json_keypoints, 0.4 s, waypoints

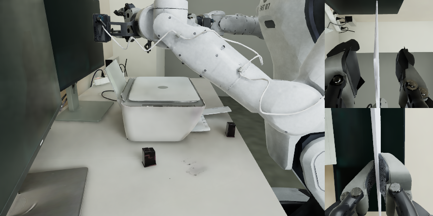R 400 -235 393, 81 59 0, 0 0 100, 3. L 559 -19 394, 67 -74 1, -1 1 100, 40. Camera 384 705 393, 5 -93 -36, -100 -6 1
{"right": {"points": [303.7, -306.1, 393.1, 400.4, -235.0, 381.6, 400.4, -235.0, 404.5]}, "left": {"points": [478.7, 70.5, 392.9, 558.7, -18.5, 423.9, 559.2, -18.9, 364.3]}}

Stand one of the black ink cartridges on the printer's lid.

{"right": {"points": [296.8, -366.1, 383.2, 393.7, -295.4, 373.1, 393.8, -295.5, 393.1]}, "left": {"points": [436.3, 108.0, 383.5, 516.7, 19.1, 414.1, 516.9, 18.8, 354.1]}}
